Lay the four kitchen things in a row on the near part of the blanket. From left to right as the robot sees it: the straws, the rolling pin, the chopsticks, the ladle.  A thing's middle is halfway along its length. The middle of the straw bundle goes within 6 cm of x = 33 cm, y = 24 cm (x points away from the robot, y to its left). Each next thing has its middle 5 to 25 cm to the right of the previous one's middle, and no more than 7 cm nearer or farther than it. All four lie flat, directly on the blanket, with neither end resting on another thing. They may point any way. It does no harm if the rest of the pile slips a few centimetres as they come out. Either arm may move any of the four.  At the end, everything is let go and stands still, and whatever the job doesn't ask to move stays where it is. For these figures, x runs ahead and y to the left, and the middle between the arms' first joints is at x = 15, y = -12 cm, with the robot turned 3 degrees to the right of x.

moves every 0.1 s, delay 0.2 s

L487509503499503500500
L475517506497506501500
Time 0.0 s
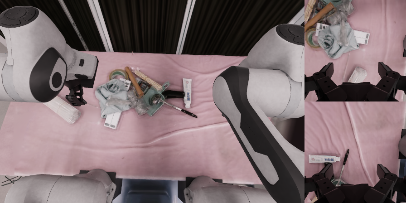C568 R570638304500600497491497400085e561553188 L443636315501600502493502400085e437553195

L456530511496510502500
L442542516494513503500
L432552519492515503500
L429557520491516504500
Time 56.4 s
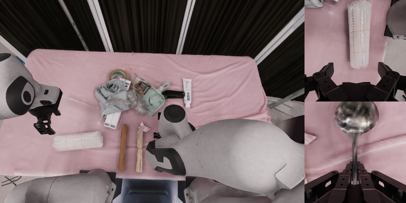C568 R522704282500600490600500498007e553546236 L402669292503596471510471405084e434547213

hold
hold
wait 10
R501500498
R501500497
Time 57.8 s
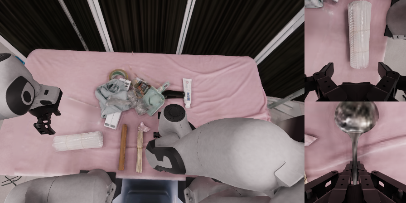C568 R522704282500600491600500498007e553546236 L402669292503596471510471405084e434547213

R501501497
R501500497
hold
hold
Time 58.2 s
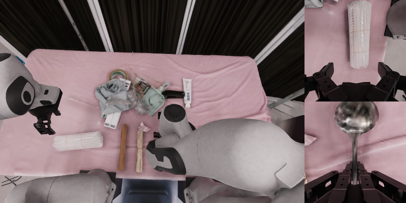C568 R522704282500600491600500498007e553546236 L402669292503596471510471405084e434547213

hold
hold
hold
hold
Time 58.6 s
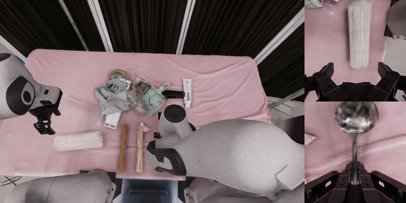C568 R522704282500600491600500498007e553546235 L402669292503596471510471405084e434547213

hold
R500500500500500500535
R500500500500500500535
R500500500500500500535
R500501500500500500524
R500501500500500500513
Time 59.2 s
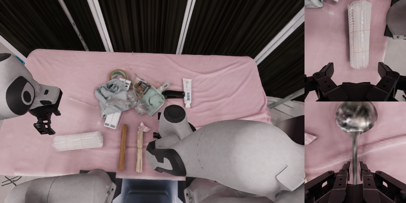C568 R522704282500600491600500499023e553546235 L402669292503596471510471405084e434547213

hold
hold
hold
hold
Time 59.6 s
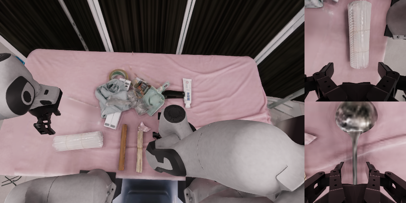C568 R522704282500600491600500499042e553546234 L402669292503596471510471405084e434547213

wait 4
R500488501
R500476502
R500457504500500501505
R500440508501500501505
R500426513501501502524
R500420515502501503519
R502425517502500503537
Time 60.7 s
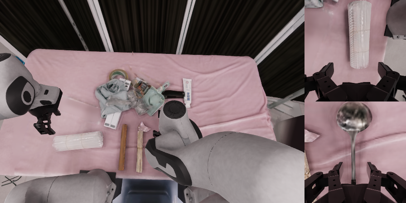C568 R523695282502599489600498499047e557545223 L402669292503596471510471405084e434547213

R504433518501499503526
R505449516500498502519
R506462516499498502510
R505478512
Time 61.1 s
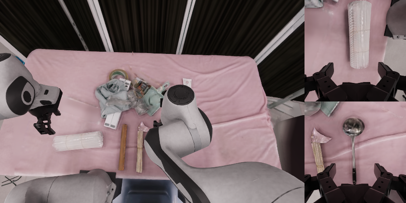C568 R523674287501600492600499497080e564547202 L402669292503596471510471405084e434547213

R505489509
R505495507
R504497505
R504497505
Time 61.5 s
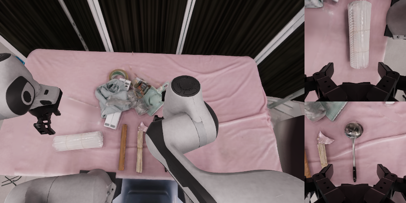C568 R523668289500600492600500496085e566549197 L402669292503596471510471405084e434547213

R503497505
R502498504
R500499503
R499501501
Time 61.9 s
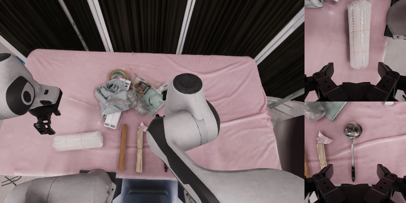C568 R525667290499600492600500498085e566549197 L402669292503596471510471405084e434547213

R498502500
R498503500
R498502500
R498501500
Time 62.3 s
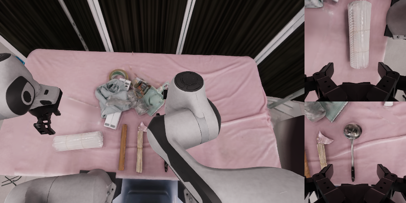C568 R525666290499600491600501498085e566549197 L402669292503596471510471405084e434547213

hold
hold
hold
hold
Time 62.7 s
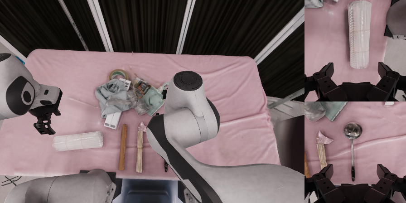C568 R525667290499600490600500498085e565548198 L402669292503596471510471405084e434547213

hold
hold
hold
hold
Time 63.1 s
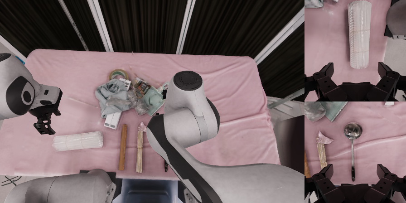C568 R524667290499600490600500498085e565548198 L402669292503596471510471405084e434547213

hold
hold
hold
hold
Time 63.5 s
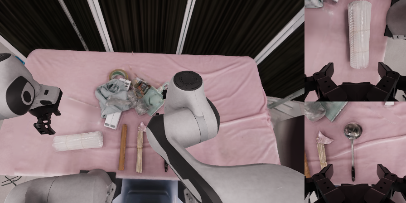C568 R524667290499600490600500498085e565548198 L402669292503596471510471405084e434547213

hold
hold
hold
hold
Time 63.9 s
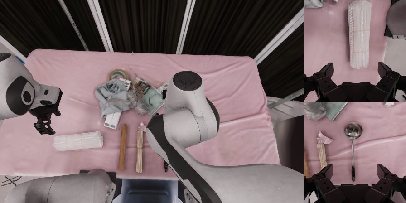C568 R524667290499600490600500499085e565548199 L402669292503596471510471405084e434547213

done
